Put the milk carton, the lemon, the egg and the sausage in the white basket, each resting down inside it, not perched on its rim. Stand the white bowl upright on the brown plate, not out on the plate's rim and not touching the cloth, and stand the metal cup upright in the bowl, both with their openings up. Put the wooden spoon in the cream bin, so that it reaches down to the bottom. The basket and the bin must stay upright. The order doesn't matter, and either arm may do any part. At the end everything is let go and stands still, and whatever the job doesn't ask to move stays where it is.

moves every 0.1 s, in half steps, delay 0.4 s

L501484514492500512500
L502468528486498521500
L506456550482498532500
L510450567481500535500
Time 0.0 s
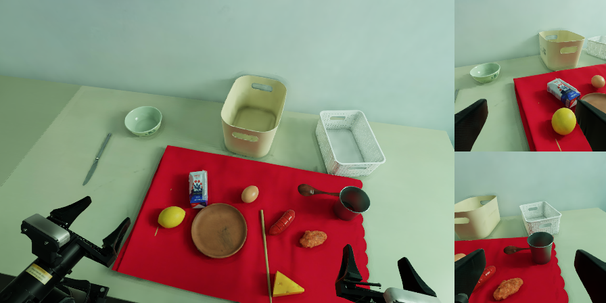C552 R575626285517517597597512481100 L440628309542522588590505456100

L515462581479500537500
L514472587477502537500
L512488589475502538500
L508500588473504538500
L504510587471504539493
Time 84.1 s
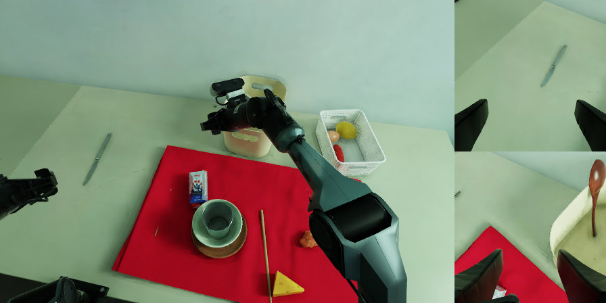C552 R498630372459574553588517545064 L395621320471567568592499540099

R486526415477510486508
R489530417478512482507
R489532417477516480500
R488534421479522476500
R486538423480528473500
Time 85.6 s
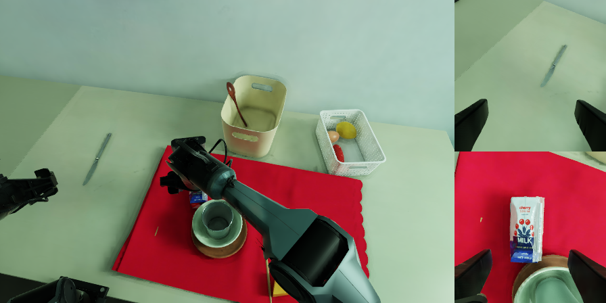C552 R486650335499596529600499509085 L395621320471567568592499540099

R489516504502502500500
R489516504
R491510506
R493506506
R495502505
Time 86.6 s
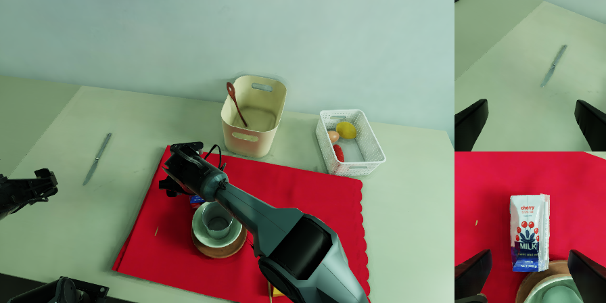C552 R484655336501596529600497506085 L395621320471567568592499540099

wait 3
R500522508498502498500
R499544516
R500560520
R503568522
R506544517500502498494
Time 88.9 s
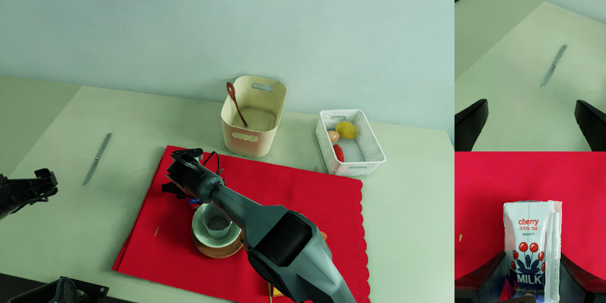C552 R483667340502596528600496506047 L395621320471567568592499540099

R512468510500500502505
R525432523505500503500
R536396537509498506500
R542372544514498509500
R545362548519496512500
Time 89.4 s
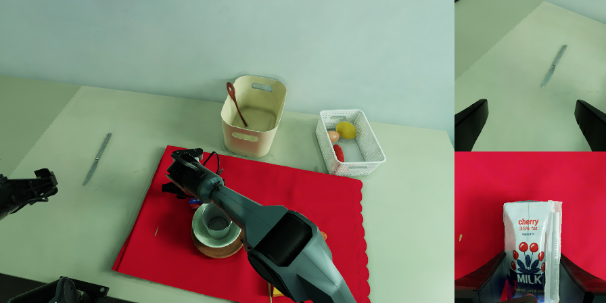C552 R483667340502596528600496506046 L395621320471567568592499540099

R551366549521496512500
R559374547522496510500
R575388546522498506500
R587400545521498504500
R590428539516500499500
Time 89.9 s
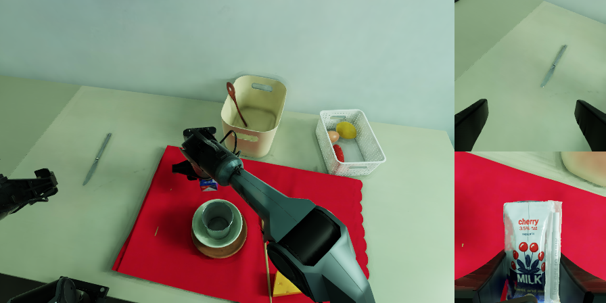C552 R492649347499594533600499506046 L395621320471567568592499540099

R585450535512500498500
R576462531510500498500
R576468529507500496500
R576472529507500496500
R576474529507500496500
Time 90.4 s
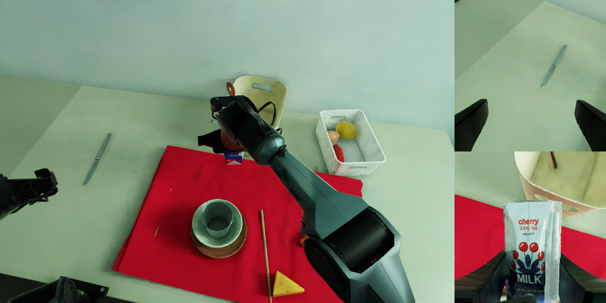C552 R510631355498591542600500505046 L395621320471567568592499540099

R579478526505502497500
R579478528505502497500
R577480529505502497500
R577480529505502495500
R577482529505502495500
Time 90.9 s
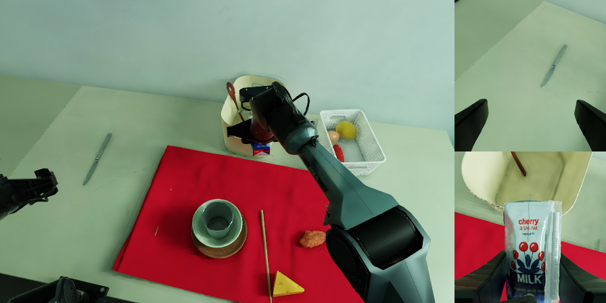C552 R529629360504591542600494502046 L395621320471567568592499540099

R577482529505502495500
R578488531505502495500
R578494531503504495500
R578500531501504496500
R578504531501502496500
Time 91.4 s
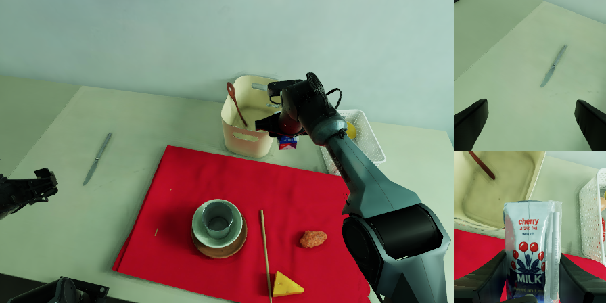C552 R547628364509590542600490499046 L395621320471567568592499540099

R579506528501502494500
R577508527501502494500
R577512525499502496500
R577516525499502496500
R576516523499502496500
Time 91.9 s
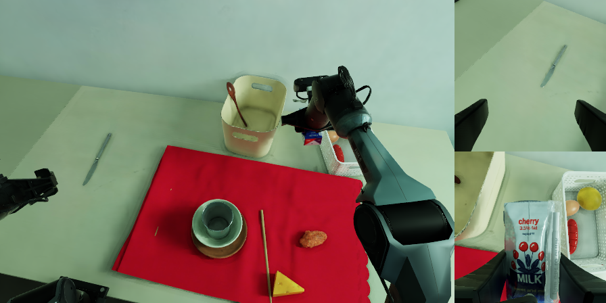C552 R564630368514591540599486496046 L395621320471567568592499540099

R576522521499502496500
R575524519499502496500
R573526517497502496500
R573530516497500496500
R570534512497500496500
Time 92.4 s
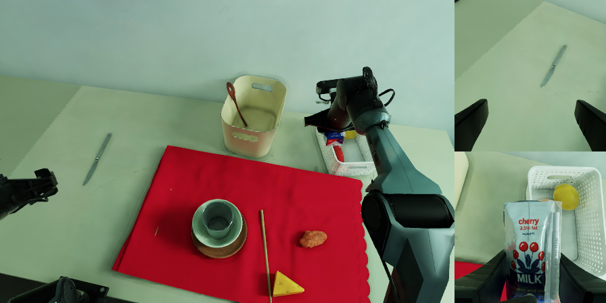C552 R581636371519592535598483493046 L395621320471567568592499540099

R570538510495500497500
R561544510496500499500
R553546507496500499500
R534532507
R519528510500498500500
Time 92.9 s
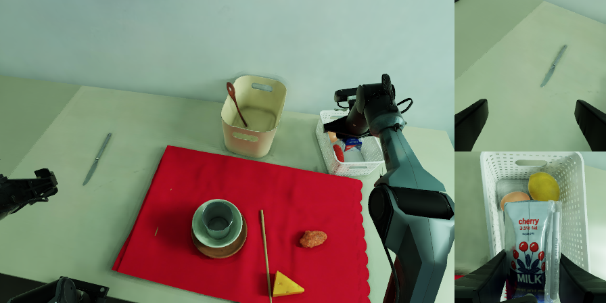C552 R595644372521593530598480493046 L395621320471567568592499540099

R509524512502498502500
R505524515502498502500
R505522515
R505518513502498502500
R505512513
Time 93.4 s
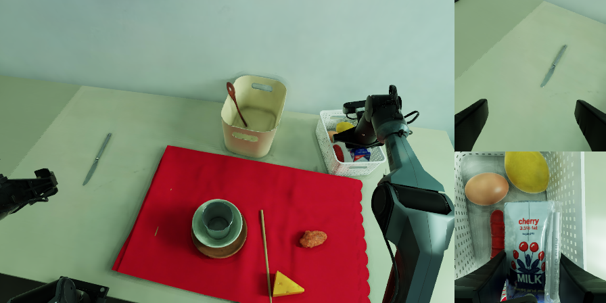C552 R604655370521595522598480493046 L395621320471567568592499540099

R505510513
R505508513
R502510512504498499500
R502512510
R502508510
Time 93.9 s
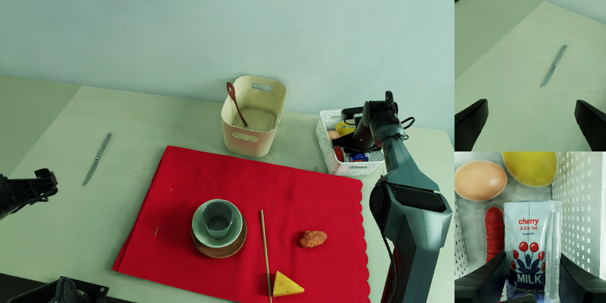C552 R605660370520596520598481494046 L395621320471567568592499540099

R502502512
R502498512
R502496512
R502494512
R502494512
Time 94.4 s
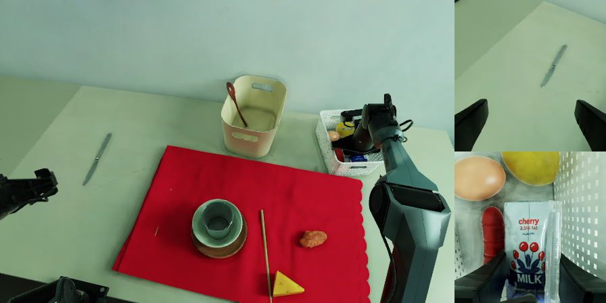C552 R605663370520596520598481494046 L395621320471567568592499540099

R502494510
R502496508
R501496506
R501496504
R500496502
hold
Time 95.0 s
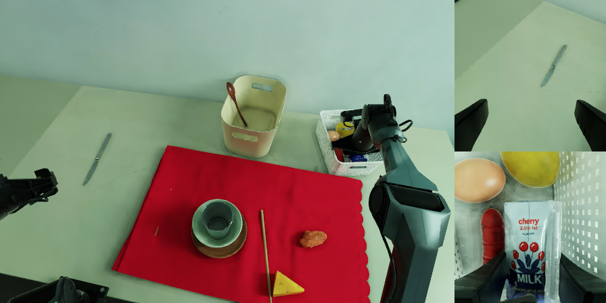C552 R605663371520596521598480495046 L395621320471567568592499540099

hold
hold
R498498500500500500514
R498498500500500500508
R489482494
R478468482
